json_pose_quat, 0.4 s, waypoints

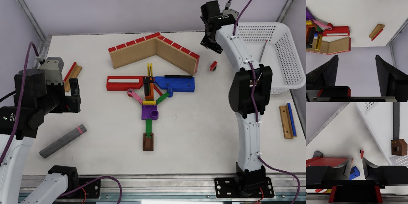R 530 -239 135, 53 -31 -79, -57 -82 -6, 38. L 227 284 252, 76 -7 -64, 9 100 0, 83. Camera -177 -14 929, 50 3 -87, 0 -100 -3
{"right": {"position": [0.530, -0.239, 0.135], "rotation": [0.071, 0.901, -0.290, 0.315], "gripper": 0.038}, "left": {"position": [0.227, 0.284, 0.252], "rotation": [0.423, 0.039, 0.905, -0.019], "gripper": 0.083}}

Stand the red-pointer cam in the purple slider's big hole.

{"right": {"position": [0.522, -0.256, 0.104], "rotation": [0.084, 0.910, -0.313, 0.257]}, "left": {"rotation": [0.424, 0.039, 0.905, -0.019], "gripper": 0.084}}
